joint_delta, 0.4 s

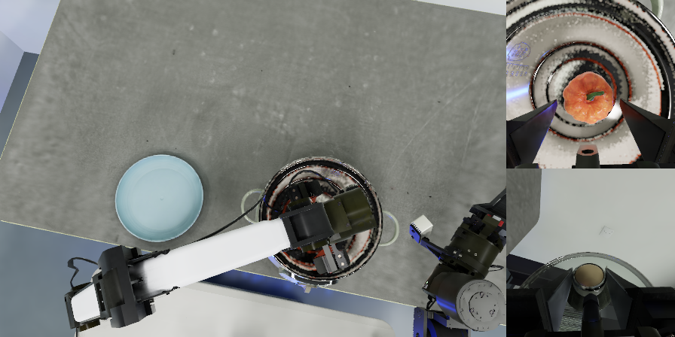R joints 6 50 25 33 31 -116, 324 -365 290, 90 -43 9, 9 38 92, 45. L joints -61 126 118 -67 -2 0, 243 -121 107, 12 -20 -97, -86 -50 -1, 88. Camera 168 -6 813, 23 5 -97, 19 -98 0

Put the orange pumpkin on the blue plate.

R492506484547480420455 L501507479530505503500
